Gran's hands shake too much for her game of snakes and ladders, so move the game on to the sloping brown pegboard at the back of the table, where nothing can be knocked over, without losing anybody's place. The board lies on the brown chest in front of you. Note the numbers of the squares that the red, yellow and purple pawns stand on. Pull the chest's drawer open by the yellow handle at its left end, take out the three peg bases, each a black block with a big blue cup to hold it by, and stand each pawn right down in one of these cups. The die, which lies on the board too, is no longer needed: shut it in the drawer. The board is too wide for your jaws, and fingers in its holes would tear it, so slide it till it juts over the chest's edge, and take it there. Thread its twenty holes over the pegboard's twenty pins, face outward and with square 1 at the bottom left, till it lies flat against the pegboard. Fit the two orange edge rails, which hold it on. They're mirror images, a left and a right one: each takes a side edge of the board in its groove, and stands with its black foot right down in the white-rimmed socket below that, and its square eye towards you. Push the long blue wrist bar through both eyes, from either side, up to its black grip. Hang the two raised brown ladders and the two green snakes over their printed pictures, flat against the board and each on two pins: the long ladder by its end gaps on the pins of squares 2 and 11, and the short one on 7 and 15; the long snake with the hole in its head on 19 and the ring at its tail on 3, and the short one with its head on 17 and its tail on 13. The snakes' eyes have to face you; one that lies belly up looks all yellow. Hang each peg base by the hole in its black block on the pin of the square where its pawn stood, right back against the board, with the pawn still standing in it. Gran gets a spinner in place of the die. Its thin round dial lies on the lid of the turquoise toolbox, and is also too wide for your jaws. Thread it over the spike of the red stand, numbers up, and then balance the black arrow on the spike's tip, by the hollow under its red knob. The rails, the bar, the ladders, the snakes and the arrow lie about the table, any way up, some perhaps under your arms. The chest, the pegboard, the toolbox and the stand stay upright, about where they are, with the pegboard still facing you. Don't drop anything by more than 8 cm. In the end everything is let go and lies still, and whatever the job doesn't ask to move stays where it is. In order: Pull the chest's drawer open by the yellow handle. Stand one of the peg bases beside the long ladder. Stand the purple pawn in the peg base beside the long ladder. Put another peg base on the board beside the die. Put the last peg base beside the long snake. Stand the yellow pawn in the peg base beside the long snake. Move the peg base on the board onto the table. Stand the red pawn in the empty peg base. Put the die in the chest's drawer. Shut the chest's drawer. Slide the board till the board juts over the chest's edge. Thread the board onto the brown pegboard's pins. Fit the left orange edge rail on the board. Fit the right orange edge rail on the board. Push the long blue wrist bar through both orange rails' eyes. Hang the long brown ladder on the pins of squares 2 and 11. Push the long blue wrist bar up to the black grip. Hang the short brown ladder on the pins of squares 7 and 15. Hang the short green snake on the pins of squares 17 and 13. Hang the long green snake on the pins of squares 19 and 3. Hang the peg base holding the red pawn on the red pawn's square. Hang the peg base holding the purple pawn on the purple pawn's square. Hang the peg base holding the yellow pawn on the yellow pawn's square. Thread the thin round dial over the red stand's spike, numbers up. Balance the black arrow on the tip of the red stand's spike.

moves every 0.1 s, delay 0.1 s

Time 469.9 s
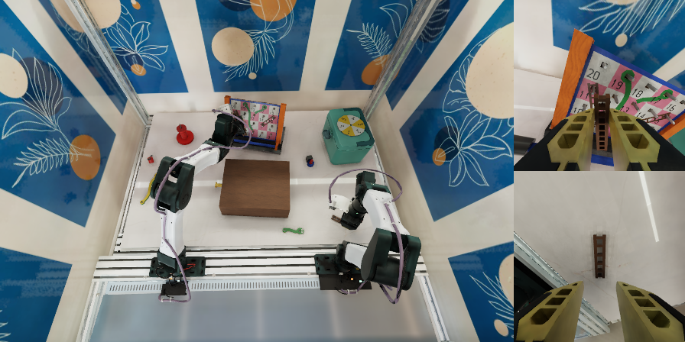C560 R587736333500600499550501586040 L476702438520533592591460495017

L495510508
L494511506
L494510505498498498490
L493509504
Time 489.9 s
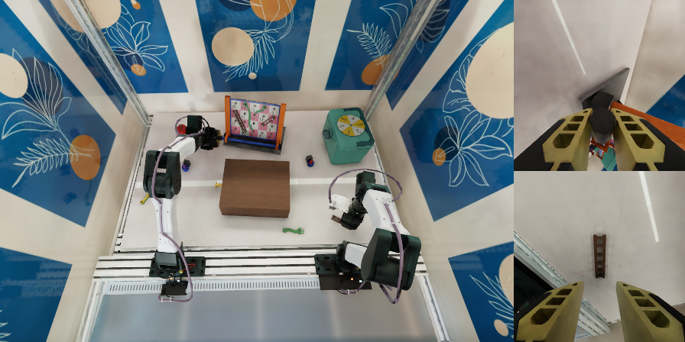C560 R587736333500600499550501586040 L452733434541569560513431571022

L508500498
L508500498
L507500498
L507500498
L508500498
L508500498
L508500498
L507500498
L507500498
L508500498
L508500498
L509500497
L511500497
L513500497
L514500496
L514500496
L514500496
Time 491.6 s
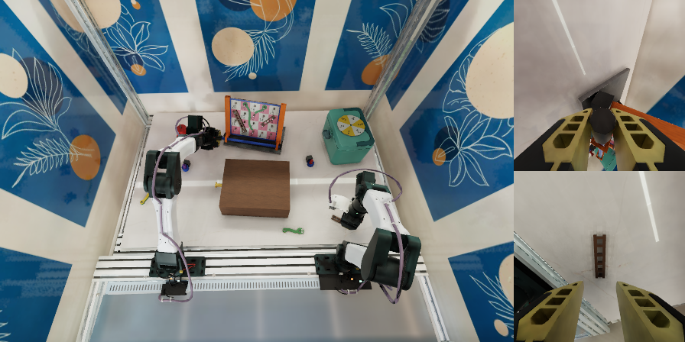C560 R587736333500600499550501586040 L452734434540569560513431571022

L514500496
L514500496
L514500496
L514500496
L514500496
L514500496
L514500496
L514500496
L514500496
L514500496
L514500496
L514499495
L513498494
L513497493501502500490
L513496493
L513495492
L513494491
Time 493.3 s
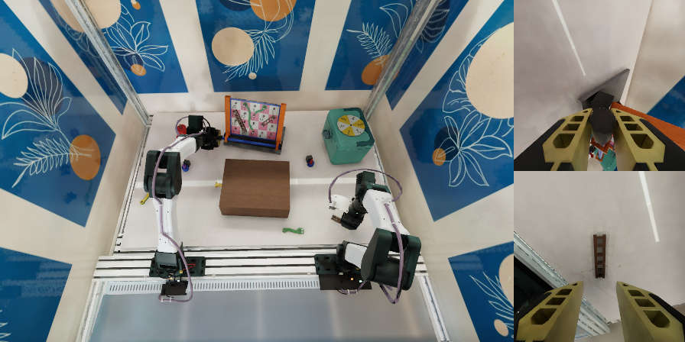C560 R587736333500600499550501586040 L452734434539569561512431571022

L513494491
L513494491
L511494491
L510494491
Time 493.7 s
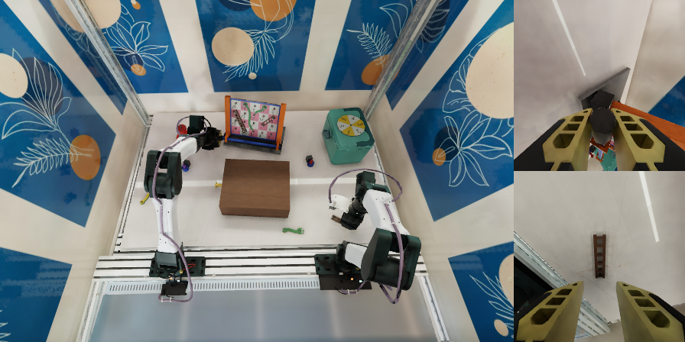C560 R587736333500600499550501586040 L454733434539569561512431571022

L507494492
L502495493
L500495493
L500495493
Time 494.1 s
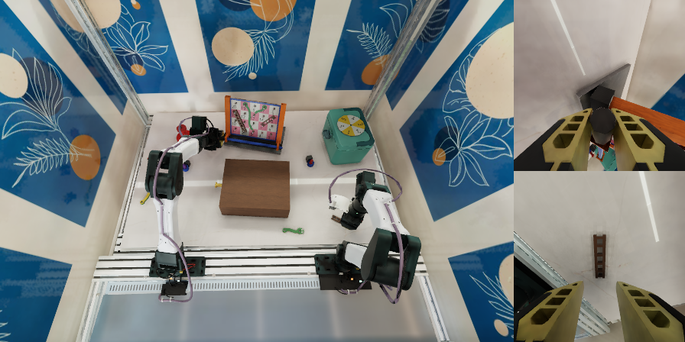C560 R587736333500600499550501586040 L456733434540569561513430570022

L500495493
L500495493
L500495493
L500495494
L501496495
L501496495
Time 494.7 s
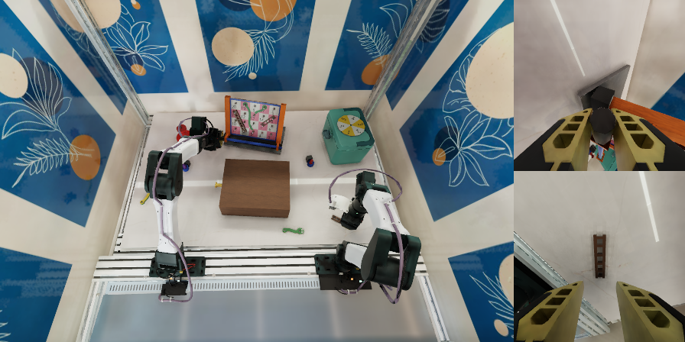C560 R587736333500600499550501586040 L455733433538569562513430570022

L501496495
L501496496
L502496496
L502496496
L502496496
L502496496
L501496496
L501496496
L502496494500501499490
L503496491
L503496490500500499490
L505497491501500499490
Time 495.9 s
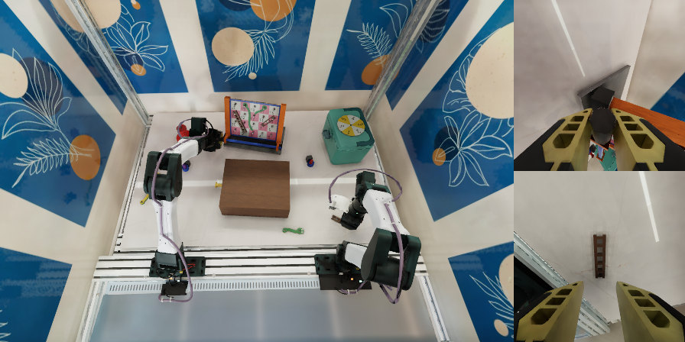C560 R587736333500600499550501586040 L455733432538569562512430570022

L506496492501500499490
L507496492501499500490
L507496492
L507497492501499500490
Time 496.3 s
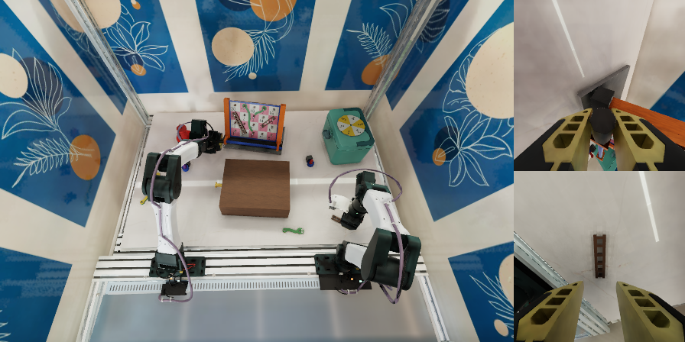C560 R587736333500600499550501586040 L455733429536569563510430571022

L508497492
L508497493501499500490
L508497493
L508497493501499499490
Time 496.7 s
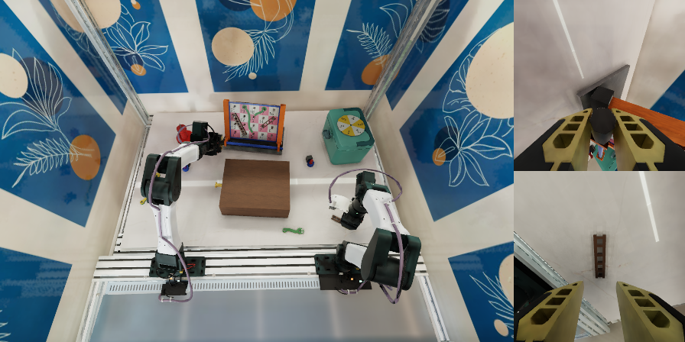C560 R587736333500600499550501586040 L455733427534569564508430571022

L508497495
L507497497
L507497499
L507497499
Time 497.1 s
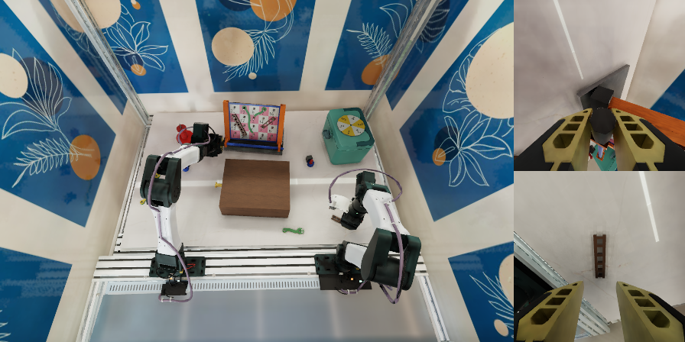C560 R587736333500600499550501586040 L455733425533569565507430571022

L507498499
L507497499
L507497499
L507498499
L507498499
L507497499
L507497499
L507497499
L507497499
L507498499500502499532
L506497499500502499532
L505498499500502500525
hold
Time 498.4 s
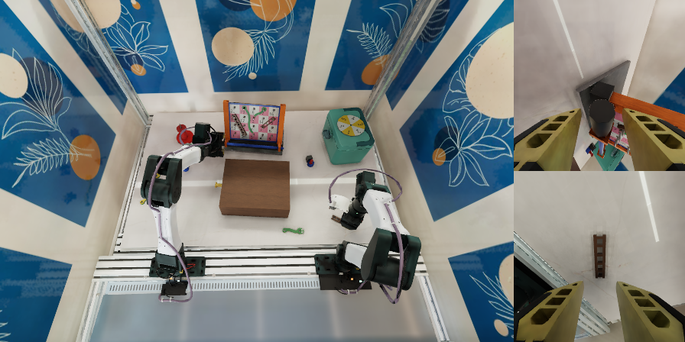C560 R587736333500600499550501586040 L458732425534569564508430571052

L495500502
L495501503
L495500503
L495500503
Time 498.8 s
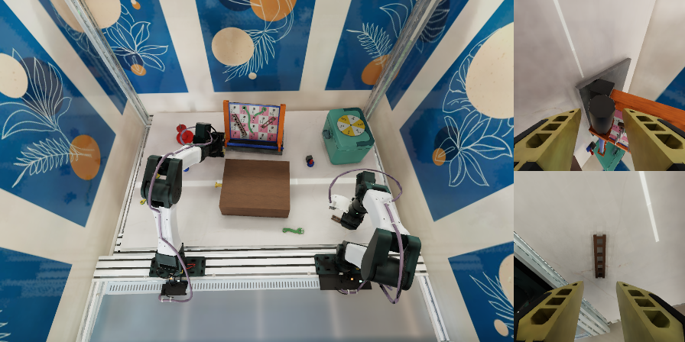C560 R587736333500600499550501586040 L459732424535569564508430571053

L495500503
L495500504
L495500504
L495500504
L495500503
L495500503
L495500503
L495500503
L495499503
L497499503
L498500503
L499499503
L499499503
L499499503
L498499503
L498499503
L499499503
L499499503
L499499503
L499499503
L497496500
L495493498501499500500
L493490495
L491487493
L491485488
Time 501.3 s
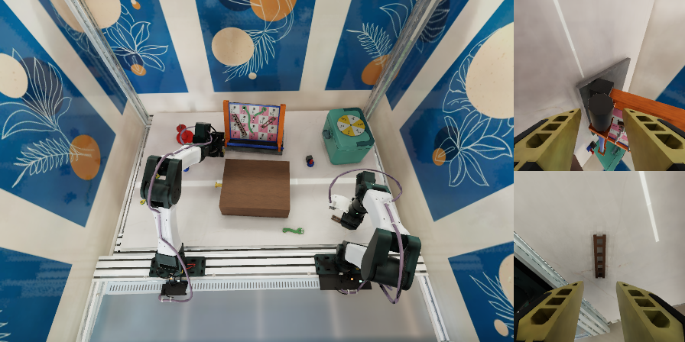C560 R587736333500600499550501586040 L458730424535568564508430571053

L491488483
L494477478501502502500
L497464474503504504500
L502455470506509509496
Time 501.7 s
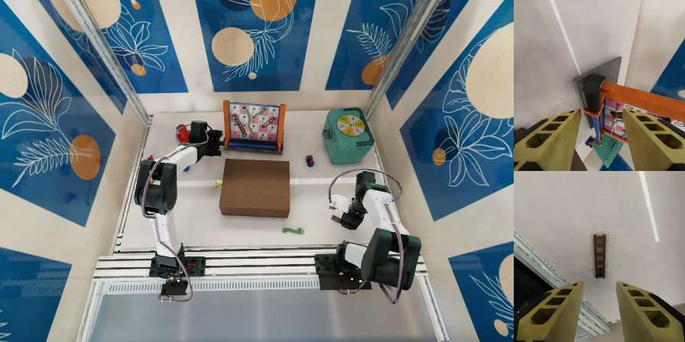C560 R587736333500600499550501586040 L456723421534567566509428569053

L507454467508513513500
L510468464507516516500
L513483462504518518500
L514496462502518519500
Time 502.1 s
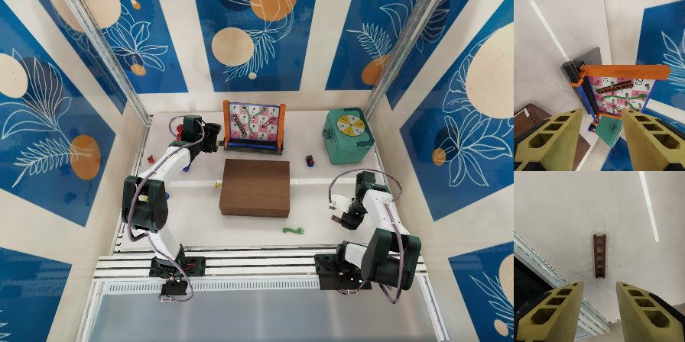C560 R587736333500600499550501586040 L458703413537561570524421557050

L513500464503518520500
L513502465504519520495
L512501466505519520495
L512502468505518520500
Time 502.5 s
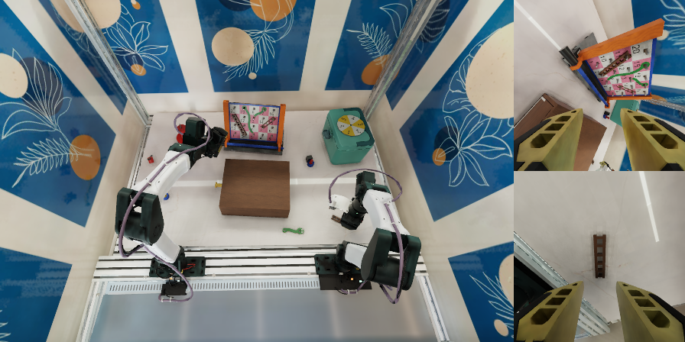C560 R587736333500600499550501586040 L464698403541564565547424545047

L511504469506518519500
L512506469506518519500
L511508470506519519500
L511508471506519519500
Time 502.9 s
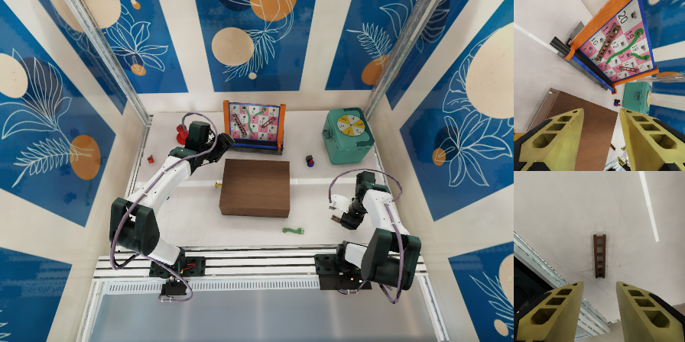C560 R587736333500600499550501586040 L470695394544565562566430527045

L511509472507519519500
L511510471507519518500
L511511471507519518500
L510510472507519518500
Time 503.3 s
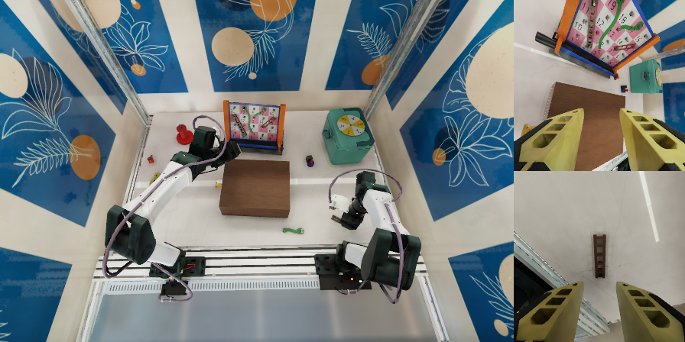C560 R587736333500600499550501586040 L476694386547567557580440505045

L510511473508519517500
L505511481505513513500
L503512483505512512500
L503511485505511512500
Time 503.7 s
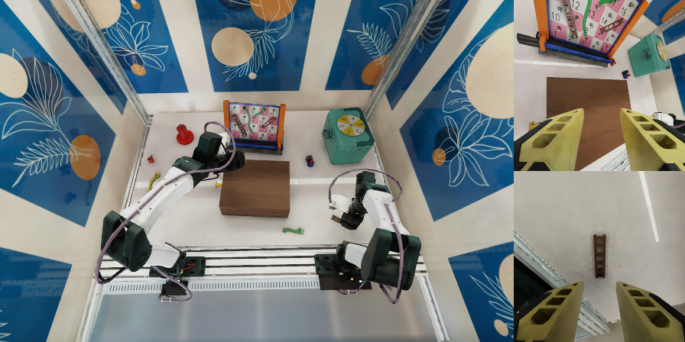C560 R587736333500600499550501586040 L480694378549569553585450485045

L504511483505511511500
L502510487503508509500
L501510490503506508500
L500511491502505507500
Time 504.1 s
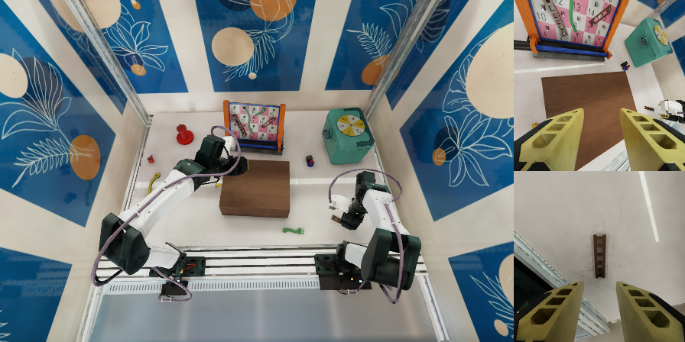C560 R587736333500600499550501586040 L483694374550570551586457473045

L501511490503505507500
L501510489503505507500
L501510490503505507500
L501509491502505507500
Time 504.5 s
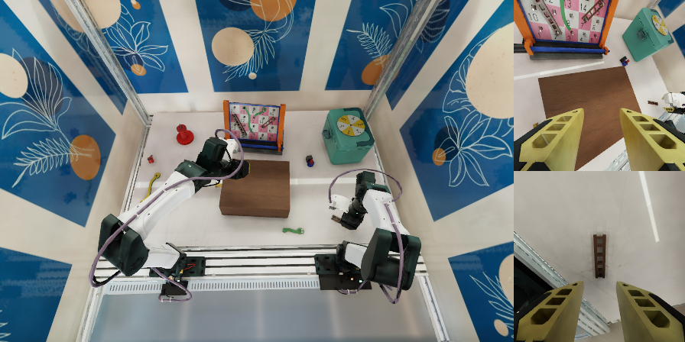C560 R587736333500600499550501586040 L484695372551570550586462465045

L499510493501503506500
L497510495501501505500
L497509497500500504500
L496508498500499503500
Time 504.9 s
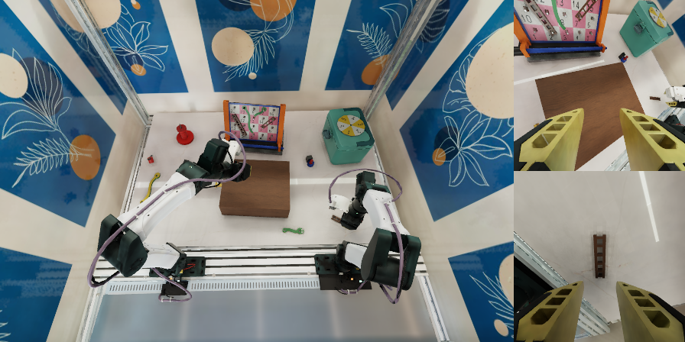C560 R587736333500600499550501586040 L485695370551571549585465461045

L496508498
L497508498
L497508498
L497508498
L497508498
L497508498
